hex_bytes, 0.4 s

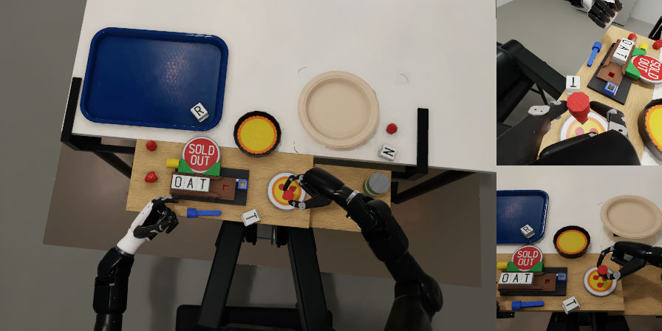R 97 1109 171, -76 60 -26, -38 -9 92, 24, tips 0 100 182, 1 140 180, -8 100 123, -30 101 120, -51 110 120. L -191 1080 124, 69 -71 13, 17 34 93, 48, tips 13 98 187, 12 162 185, 14 106 127, 37 110 123, 59 116 121. Camera 1233, 0 98 22, 100 0 0

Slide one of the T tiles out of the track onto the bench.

7136C463572D79984EDE180080080080080080080080080080080080080080080083085D80B89699286857C800800800800800800800800800800800800800800800
